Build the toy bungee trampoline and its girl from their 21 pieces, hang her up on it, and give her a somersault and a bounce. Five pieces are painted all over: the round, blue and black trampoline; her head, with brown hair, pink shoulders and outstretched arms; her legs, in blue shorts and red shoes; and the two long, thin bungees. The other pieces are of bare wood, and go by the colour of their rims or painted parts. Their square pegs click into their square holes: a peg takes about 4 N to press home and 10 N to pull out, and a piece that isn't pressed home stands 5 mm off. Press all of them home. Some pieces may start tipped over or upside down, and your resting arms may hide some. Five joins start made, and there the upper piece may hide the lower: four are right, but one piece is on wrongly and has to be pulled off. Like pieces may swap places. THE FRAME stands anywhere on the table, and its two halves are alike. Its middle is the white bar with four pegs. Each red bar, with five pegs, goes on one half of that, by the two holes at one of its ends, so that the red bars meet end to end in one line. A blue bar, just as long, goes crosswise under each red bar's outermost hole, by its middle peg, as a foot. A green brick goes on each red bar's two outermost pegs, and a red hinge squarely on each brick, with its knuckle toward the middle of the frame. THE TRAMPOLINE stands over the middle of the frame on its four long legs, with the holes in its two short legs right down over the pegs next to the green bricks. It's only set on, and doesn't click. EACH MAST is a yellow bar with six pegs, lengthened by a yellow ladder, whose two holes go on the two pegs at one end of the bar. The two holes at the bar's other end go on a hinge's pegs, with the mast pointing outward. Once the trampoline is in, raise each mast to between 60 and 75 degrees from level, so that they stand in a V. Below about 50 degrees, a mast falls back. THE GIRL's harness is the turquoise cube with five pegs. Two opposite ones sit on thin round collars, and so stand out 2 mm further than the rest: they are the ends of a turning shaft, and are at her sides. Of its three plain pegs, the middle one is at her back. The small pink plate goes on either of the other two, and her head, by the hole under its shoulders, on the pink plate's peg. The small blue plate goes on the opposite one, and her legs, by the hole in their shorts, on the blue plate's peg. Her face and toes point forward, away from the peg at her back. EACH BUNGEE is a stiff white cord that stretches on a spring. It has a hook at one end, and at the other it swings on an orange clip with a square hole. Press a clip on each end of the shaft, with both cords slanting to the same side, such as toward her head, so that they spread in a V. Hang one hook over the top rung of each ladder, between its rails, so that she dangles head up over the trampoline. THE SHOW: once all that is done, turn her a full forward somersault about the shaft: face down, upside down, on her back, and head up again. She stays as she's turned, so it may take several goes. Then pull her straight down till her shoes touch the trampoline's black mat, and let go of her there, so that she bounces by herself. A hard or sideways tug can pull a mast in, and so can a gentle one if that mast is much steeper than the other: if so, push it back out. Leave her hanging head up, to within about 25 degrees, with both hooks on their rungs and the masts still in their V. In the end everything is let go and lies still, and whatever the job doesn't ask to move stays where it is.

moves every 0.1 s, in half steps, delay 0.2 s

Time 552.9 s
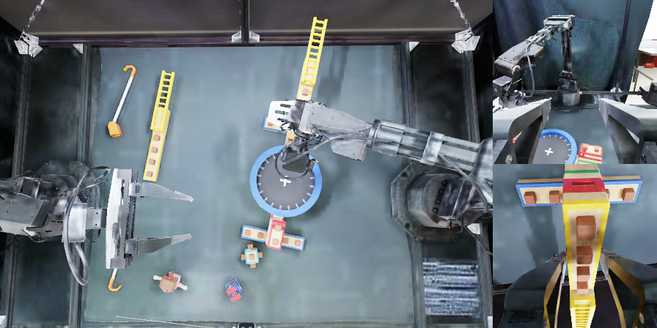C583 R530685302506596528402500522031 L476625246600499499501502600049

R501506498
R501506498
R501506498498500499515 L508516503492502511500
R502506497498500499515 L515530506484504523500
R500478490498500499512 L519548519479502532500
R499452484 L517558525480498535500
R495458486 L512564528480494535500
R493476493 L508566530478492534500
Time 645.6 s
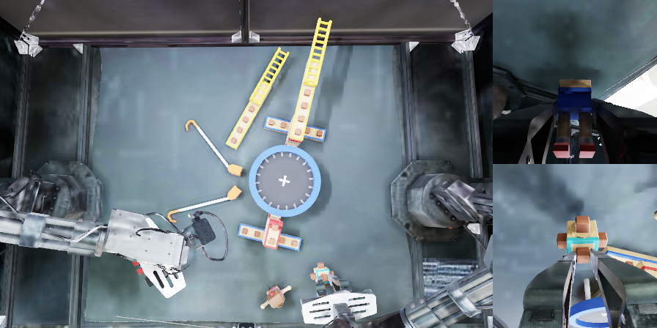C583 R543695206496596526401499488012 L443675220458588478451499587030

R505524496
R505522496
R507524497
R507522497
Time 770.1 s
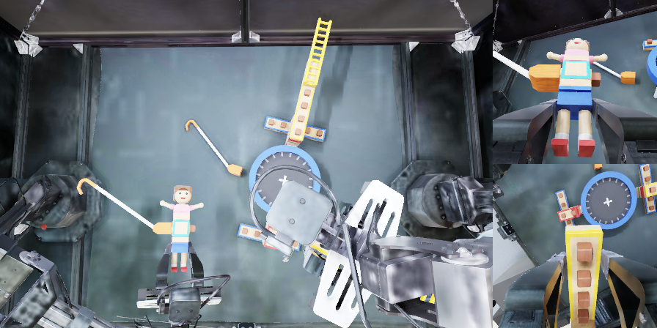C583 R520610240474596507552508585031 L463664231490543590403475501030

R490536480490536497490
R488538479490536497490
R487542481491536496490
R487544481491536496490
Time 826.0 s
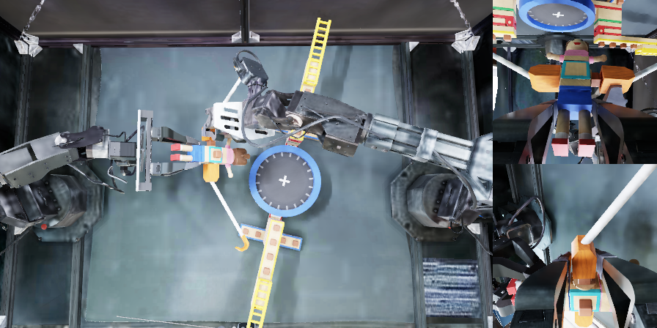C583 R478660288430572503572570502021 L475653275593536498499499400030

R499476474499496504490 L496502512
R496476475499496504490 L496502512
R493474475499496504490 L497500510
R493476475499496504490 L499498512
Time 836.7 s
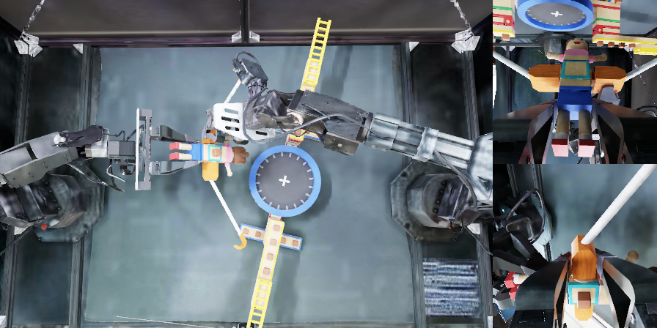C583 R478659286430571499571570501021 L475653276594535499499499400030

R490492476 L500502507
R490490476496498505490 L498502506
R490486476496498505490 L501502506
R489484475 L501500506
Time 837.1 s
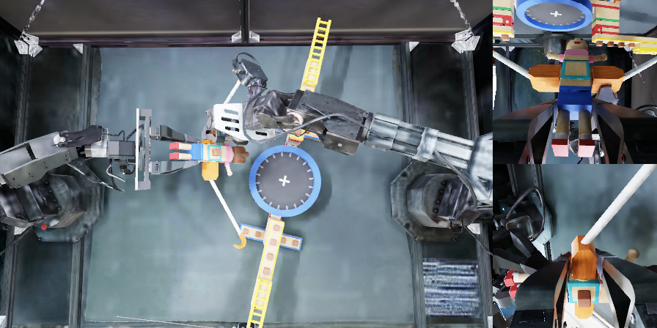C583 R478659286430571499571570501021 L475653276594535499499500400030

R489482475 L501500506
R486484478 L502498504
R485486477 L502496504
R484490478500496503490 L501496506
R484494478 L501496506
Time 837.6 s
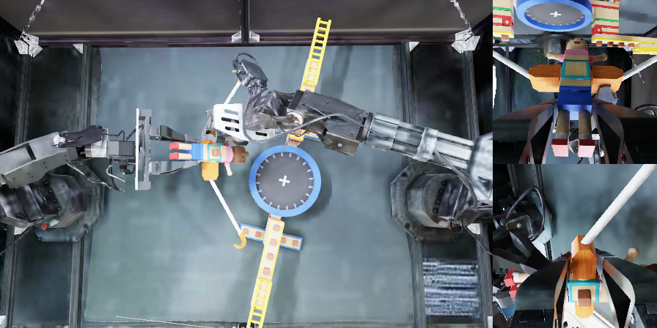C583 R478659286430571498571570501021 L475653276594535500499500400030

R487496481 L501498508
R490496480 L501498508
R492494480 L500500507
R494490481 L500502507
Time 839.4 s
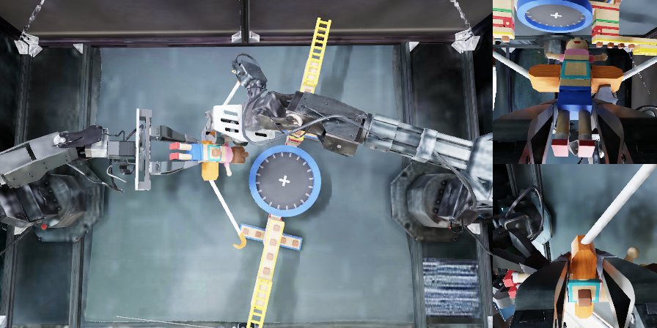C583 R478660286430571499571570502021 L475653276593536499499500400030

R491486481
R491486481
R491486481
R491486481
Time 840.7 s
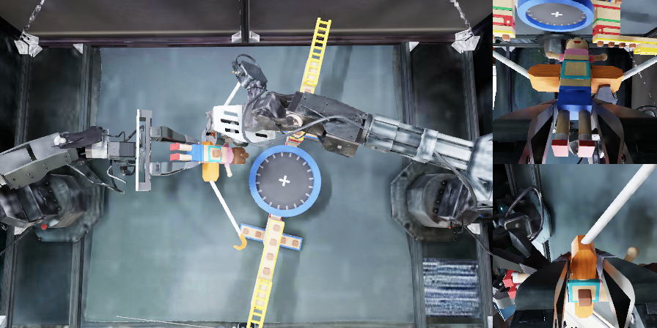C583 R479659285431572498572569501021 L475653275594535499499500400030

R476480394489482505490 L490500565503478502490
R476480396489482505490 L490500565503478502490
R477480399489482505490 L490500565503478502490
R477482399489484505490 L489502563503478502490
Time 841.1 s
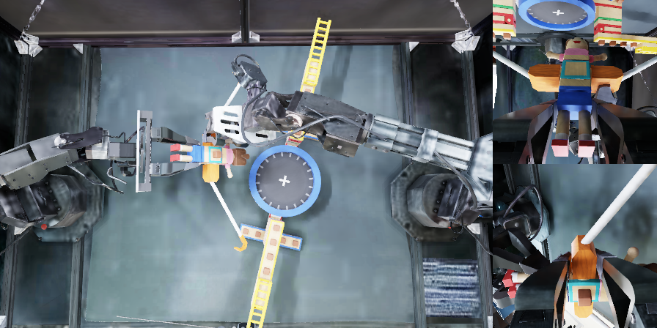C583 R479659284432573498573569501021 L475653275594535499499499400030

R477480399491484506490 L489502563503478502490
R480480426495488504490 L490502547502484501490
R484480447499490504490 L493502534502490501490
R485482452499492504490 L495502531502492501490
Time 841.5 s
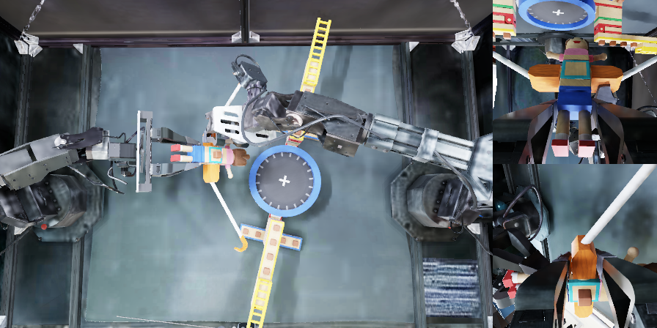C583 R479659284432573497573568501021 L475653275594535499499499400030

R487480466501494506490 L495502524502494501490
R489480477504496505490 L495502516502496501490
R492480484504496505490 L497502510502498501490
R493480493504498505490 L498502506502500501490
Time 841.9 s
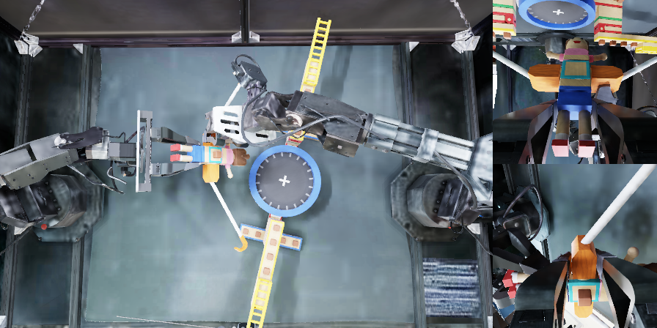C583 R479659284432573498573568501021 L475653275594535499499499400030

R494480498504498505490 L499502502
R494480501505500504490 L500502500502502501490
R496480505506500505490 L500502497
R497480510506502505490 L500502493
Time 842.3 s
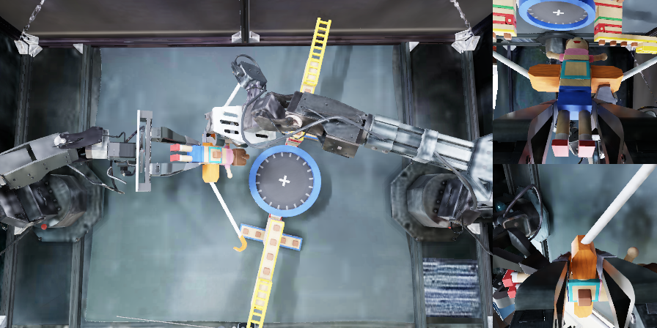C583 R479659284432573498573568502021 L475653275594535499498500400030

R497482518506502505490 L500502493502504501490
R499482519504502505490 L501502491
R499480519504502505490 L501500488
R499480519504504505490 L501502491
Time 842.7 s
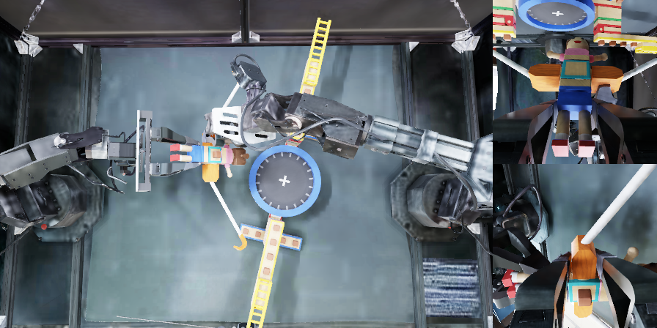C583 R479659285432573499573568503021 L475653275594535499498501400030

R499480519504504505490 L501502491
R500480520504504505490 L501502491
R499480519504504505490 L501502491
R499482519504504505490 L501502491
R499480519504504505490 L501502491
R500480517504504505490 L501502491
R500480517504504505490 L501502491
R500482517504504505490 L501502491
R500482520504504505490 L501502491
R500482520502504504490 L501502491
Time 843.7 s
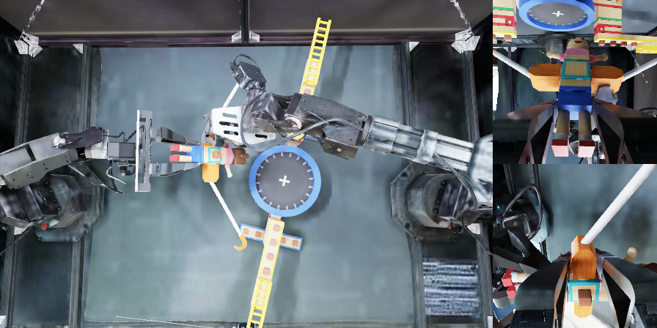C583 R479659284432573499573568504021 L475653275594535498498501400030

R500482520502504504490 L501500491
R500480520502504504490 L503500492
R499480522504504505490 L501500496
R499480522504504505490
R499480522504504505490
R500480524504504505490
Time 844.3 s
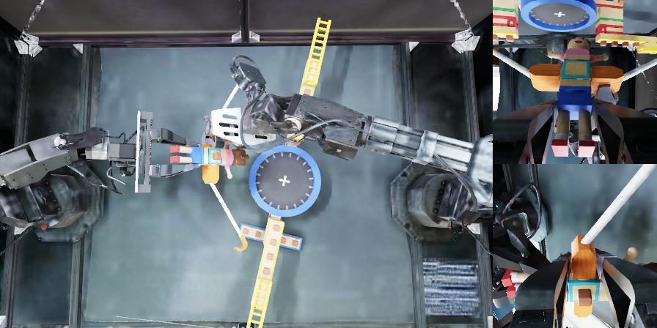C583 R479659284432573499573568504021 L475653274593536498497501400030

R494478498501498506490 L499500514500496500490
R490476473498490506490 L498500530500490500490
R486476455495488506490 L495502544500484500490
R481478434494486505490 L492500556500480500490
R477478416491484506490 L491502567502476501490
R473480394488480506490 L488502581502472501490
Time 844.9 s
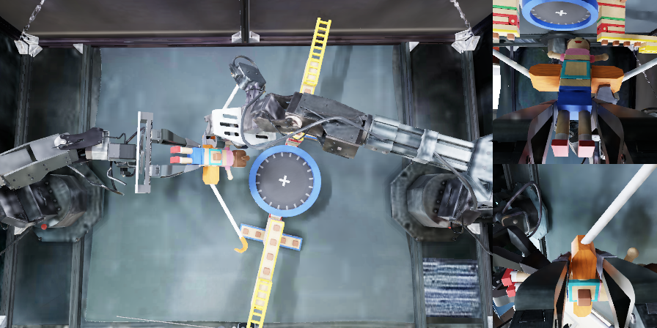C583 R479659283432573497573568504021 L475653274594535497497500400030

R473480394488480506490 L487502582503472502490
R473480391489480505490 L484504583503472502490
R471480390491480506490 L486504581503472502490
R471480390491480506490 L487504579503474502490
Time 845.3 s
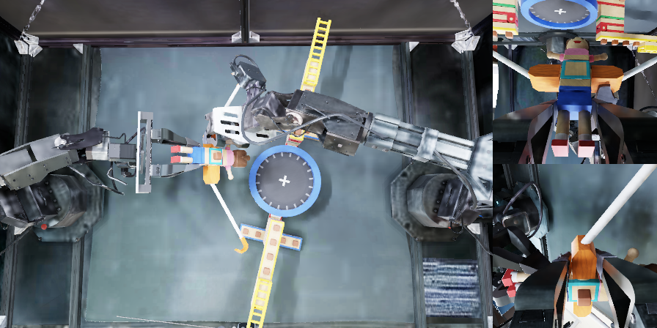C583 R479659284432573495573568503021 L475652274594534498498499400030

R476480421496486505490 L488504561503480502490
R482478450503490507490 L491504540503488502490
R484480454503490507490 L492504539503488502490
R487480481505494506490 L494504522502494501490
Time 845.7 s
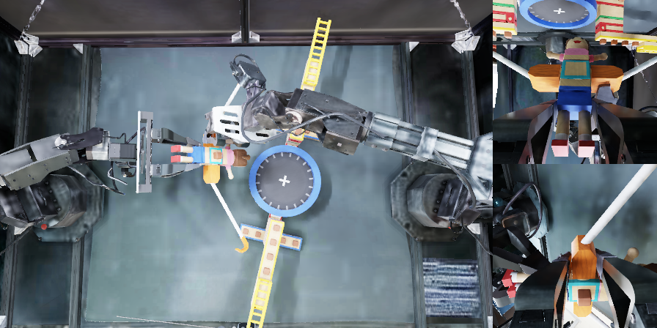C583 R479659284432573495573568503021 L475653274594534498499499400030

R495480511511500505490 L496504502502502501490
R493478510511500505490 L496504502
R494478508508500506490 L498502503
R494478508504500505490 L499500509
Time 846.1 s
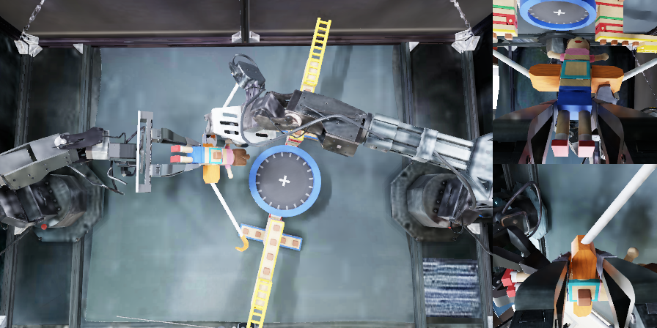C583 R479659284432574497573568505021 L475653274594535498498501400030

R493478503503500507490 L499500509
R493478503503500507490 L497502510499496502514
R494478505504500505490 L497502510499496502514
R494478505504500505490 L497500510500496500512
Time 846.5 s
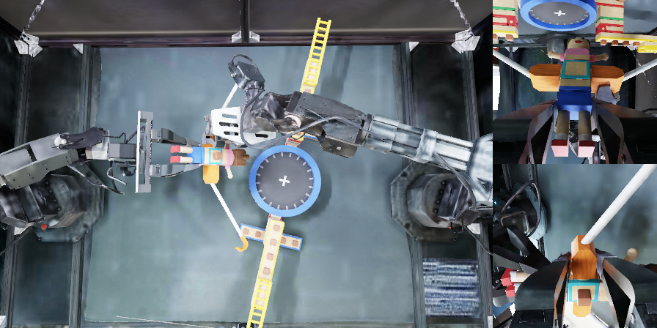C583 R479659284432574497573568506021 L475653274594535498497501400030

R499482509 L497498510
R499484514 L497500510
R499484514 L499500512
R499484514 L497500510
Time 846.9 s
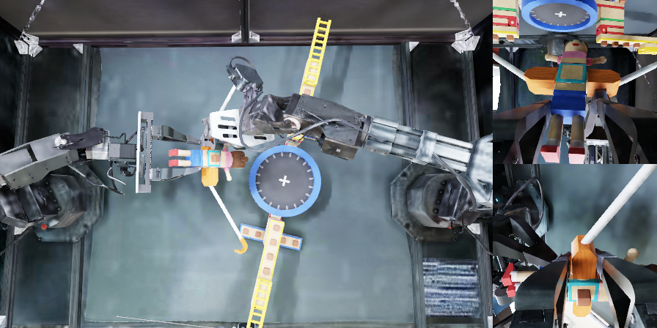C583 R478658283432573497573568507021 L475653274593536498497500400043

R499484514 L470490510
R499484514 L445482512
R499484514 L432478515
R501484516 L451488516
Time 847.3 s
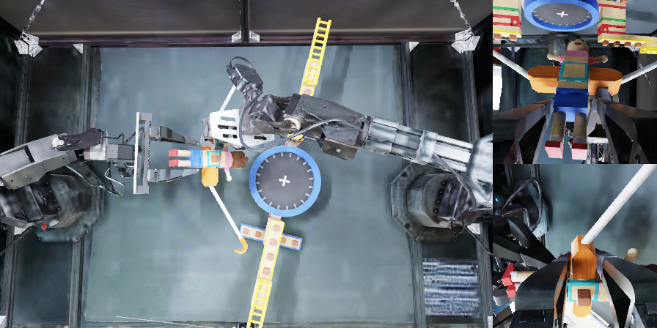C583 R478658282432573497573568507021 L473652273593535497497500400043

R501486513 L461494513
R502488511 L462494512
R502490511 L461494513
R502490511 L467496515
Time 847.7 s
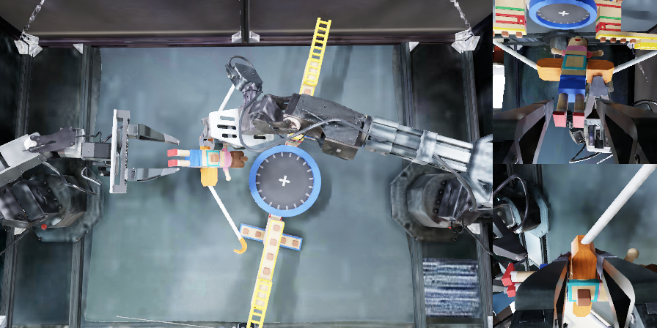C583 R478658283431573497572569507021 L465648273594535497496501400043

R502490511 L473498513
R502490511 L478500514
R502490511 L479500512
R502492511 L479500515
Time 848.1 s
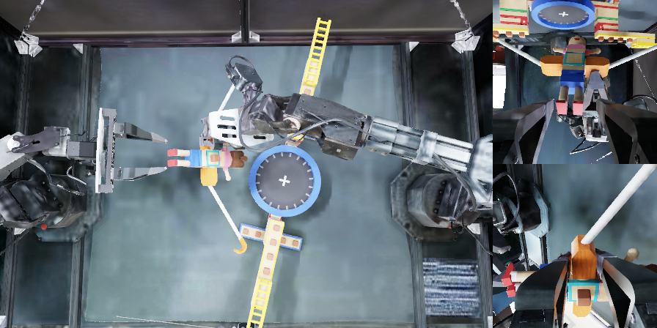C583 R478657283431573497572569507021 L460647273594535497496501400043

R503494510 L479500512
R501496506 L482500514
R500498503 L488502513
R500498503 L492506514
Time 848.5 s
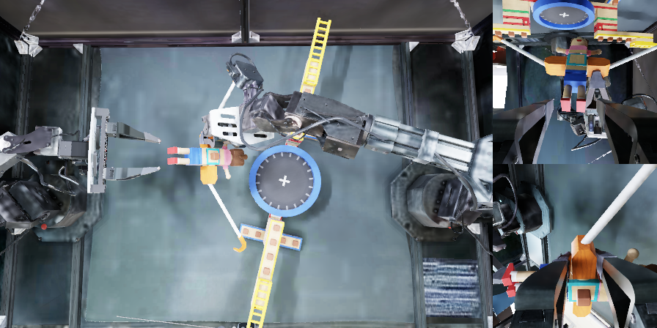C583 R478657283431572498572569508021 L457646273594535497496501400043

R500498503 L496506512
R500498503 L496504512
L495504514
L496504512
L496504512
L497504515
L496504512
L496504512
L496504512
L496504512
L496504512
L496504512
L496504512
L496504512
L497504510
L497504510
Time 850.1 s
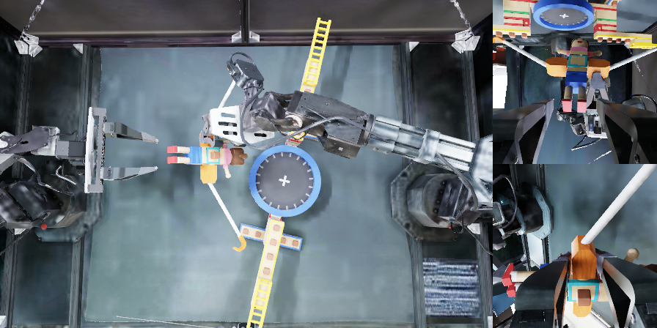C583 R478656284431572498572569508021 L457646274593535497497501400043

L497502510
L497502510
L497502510
L497502510
L497502510
L499502509
L499502504
L499502504
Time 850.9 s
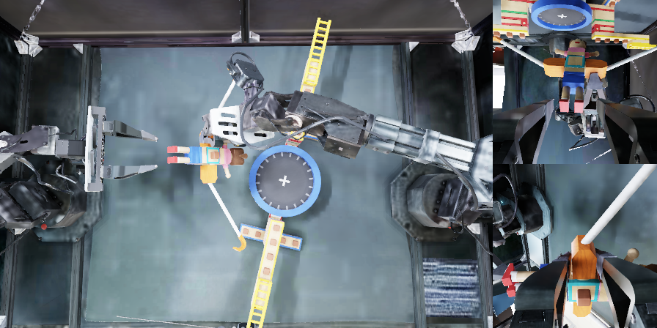C583 R478656284431572498572569508021 L456646274594535498498501400043

R510474490508494499490 L505526516505496511500
R519448477516488499490 L510550530512494521500
R517446473516488499490 L512550528512494521500
R518452461520484497490 L518552526519494521500
R523462455525480496490 L526558529525496523500
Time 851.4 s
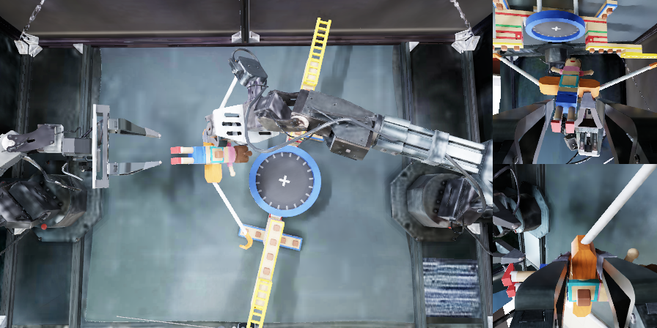C583 R480653284431573500572568512021 L457650277591541501500504400043

R517470463520484497490 L522544521520498520500
R523478462522480496490 L525546520524500518500
R530484462529478494490 L531550522531500518500
R535484459533476492490 L537554517539504518500
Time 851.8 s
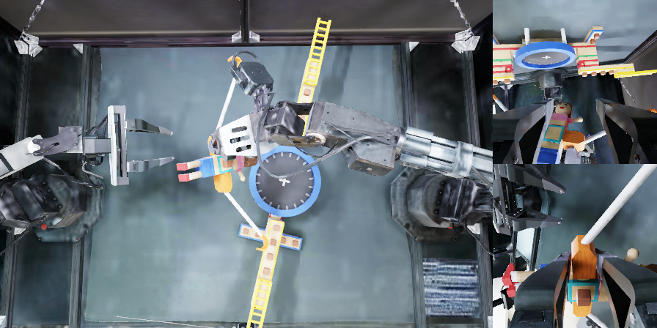C583 R484644278432573503571564529021 L460661281584553509500516401043

R537488455536474491490 L542548511541508518500
R539494459536474491490 L542542506544510515500
R539494464536476491490 L544534500545512510500
R539496467536476491490 L546526494544514507505
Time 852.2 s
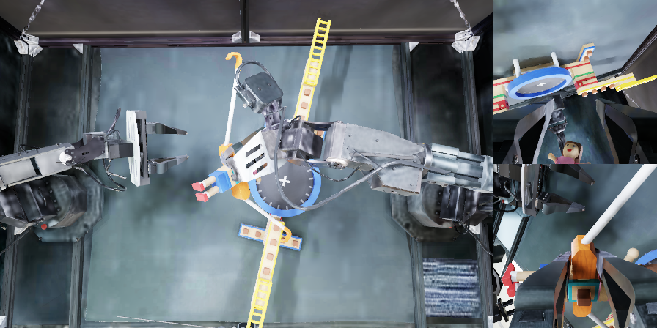C583 R490639273433574509567554551021 L466672282578560518495535406043

R538498468536476491490 L547520490544514505505
R537500473536476491490 L549512481544518500505
R536502474536478491490 L552506473545520496500
R535502476536478491490 L553502464545524493500
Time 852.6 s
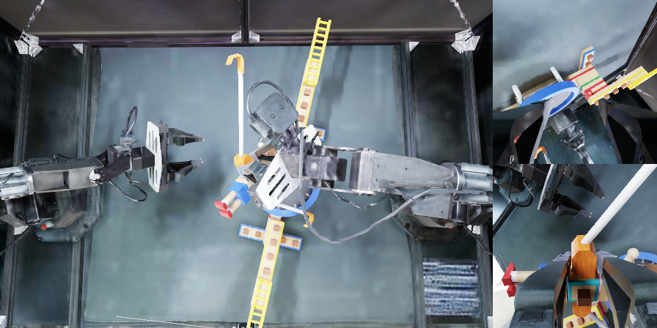C583 R496636269433573515560540569021 L472679281575561526486553416047

R535502476536478491490 L552498456541524491500
R534502480537478493490 L549494449540526489500
R533504482537478493490 L550492442538526488500
R532504484537478493490 L547490432538528485506
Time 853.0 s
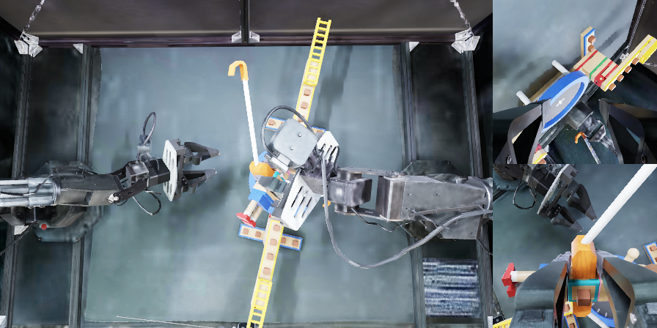C583 R504633265433570524550519585021 L481682273580552530476573436049

R532504484537478493490 L546486427537530483506
R519510487525486493490 L531486451525520486500
R515512489525486493490 L525486449522520486500
R520510490527484493490 L526486440526522484500
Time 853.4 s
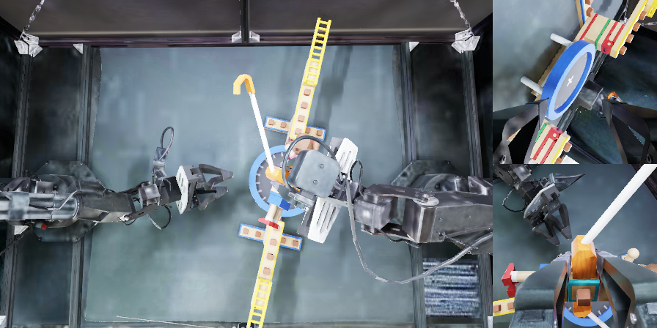C583 R510630263430565530539499592021 L488683262588541525473585455055

R517512490522488494490 L524482443522520486500
R515510489524488495490 L520482435521522485500
R516510492529486494490 L519484430520524482500
R514510491526486494490 L517482436520522482500
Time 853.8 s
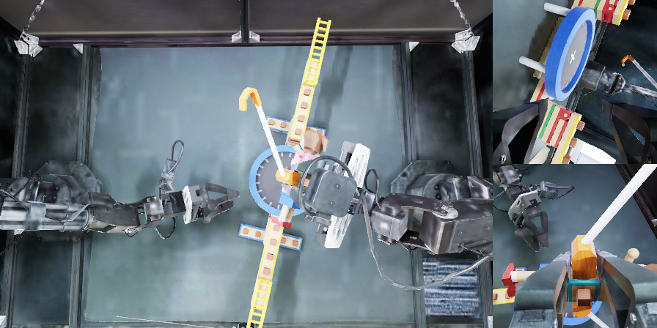C583 R514628262428561533531486594021 L492683253592534519474591468055

R513510489526486494490 L512482429519524481506
R514512491527486493490 L509482423520526480506
R511512491525488493490 L509482427516524482500
R511510491526488494490 L505482425514524481500
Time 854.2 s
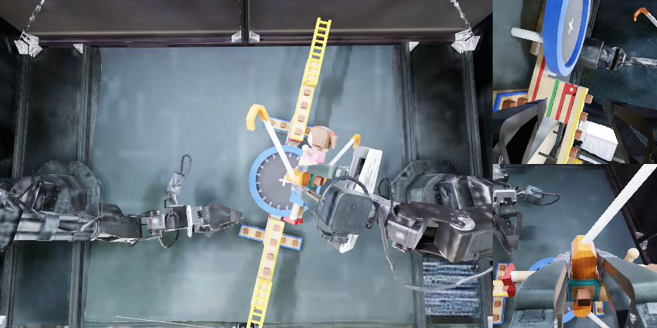C583 R517627262426557536525473593021 L493683243596526512477595478057

R513512492529488494490 L502484420515526479500
R510512490526486494490 L499484423514524481500
R510512490526488494490 L496482418514524481500
R509510491528488496490 L494482416512526479500
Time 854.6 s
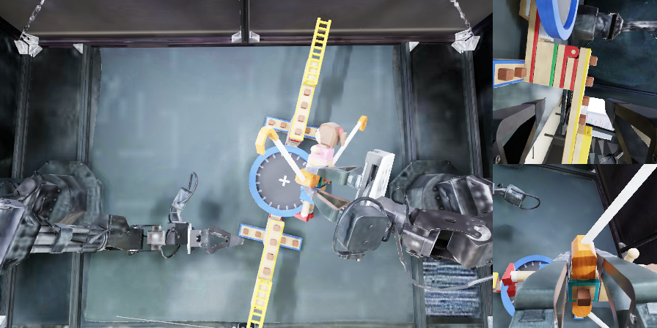C583 R520625262423551539518458589021 L494684230598517499483598488060

R508512489528488496490 L491482417511526478500
R510512490530486497490 L506484420510522480500
R511510491532486496490 L522484419507522480500
R505510489527488497490 L523482438506516485500
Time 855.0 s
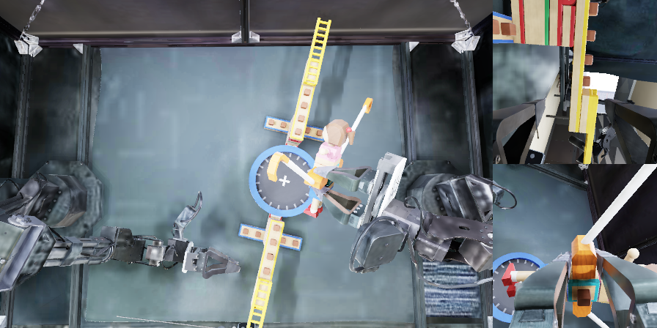C583 R524624261420544541511443581021 L493684214598508484491600497060

R503512490525488496490 L542480459504510488500
R503514490528488496490 L564480473503504492500
R504514488528488496490 L578482478503502492500
R506512485534486497490 L556480491503500492500
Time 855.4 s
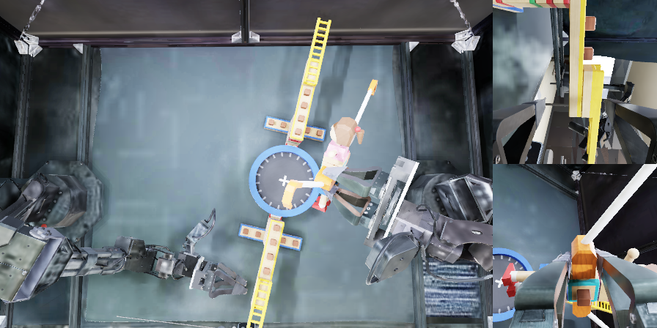C583 R527622261417536542506431572021 L498684204597504476496600499060

R507510483538484498490 L527482500502500494500
R509510481542484501490 L509480504502500494500
R509512481542484501490 L505482506504500495500
R507512480543484499490 L505480506502500494500
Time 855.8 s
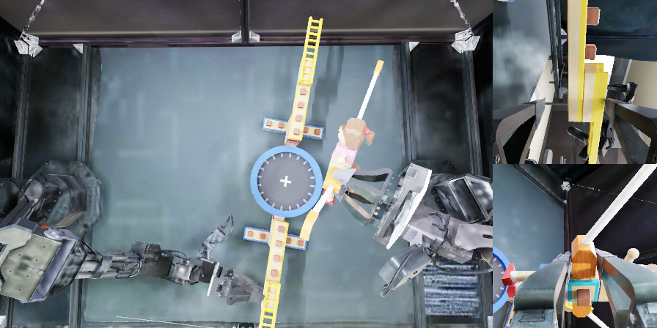C583 R530621260413527541502418557021 L506684201597503475497600499061

R507514480544484500490 L505480506502498494500
R505516476543484502490 L505480506502498494500
R504518474542484503490 L504480505502500494500
R504524471543484502490 L505482506502500494500
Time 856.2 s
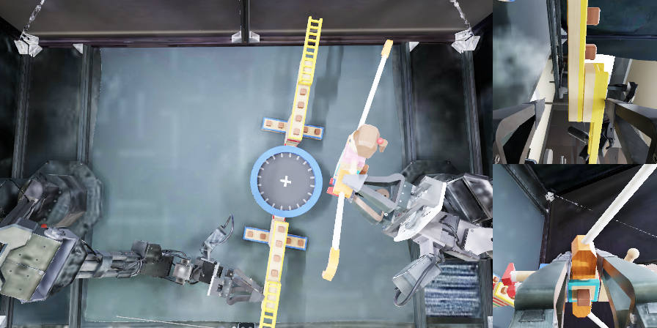C583 R533620258409516538500408538021 L506684201597503475497600499061

R504528468545484503490 L504480505502500494500
R498534472536488501490 L505482506
R493538475526490499490 L505482506
R490538480517494497490 L505482506
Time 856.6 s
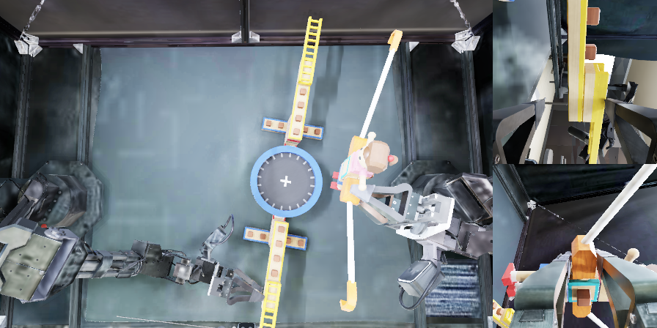C583 R536621255405502531502401512021 L506684201597503475497600499061

R490536483512494497490 L505482506502498494500
R491534486511496498490 L505482506502498494500
R489534485511496498490 L504482505
R491534486512496497490 L504482505
